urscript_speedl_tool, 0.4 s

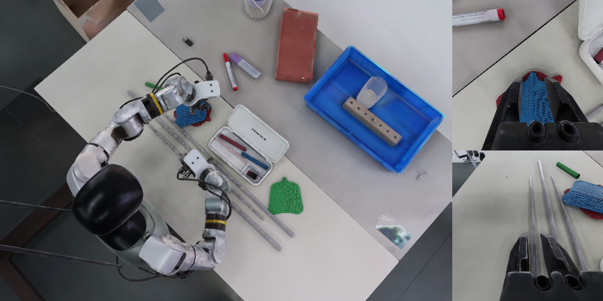R -119 1411 332, -63 51 59, 69 2 72, 16. L -53 1390 501, 43 90 6, 15 -1 -99, 27. Camera 1431, 1 97 25, 100 -1 0

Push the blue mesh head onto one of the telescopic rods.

speedl(in_tool([-0.019, 0.001, 0.011, 0.03, 0.00, 0.01]), a=5) # right
rq_move(207) # right
speedl(in_tool([-0.012, 0.000, 0.025, 0.00, 0.00, 0.00]), a=5) # left
rq_move(171) # left
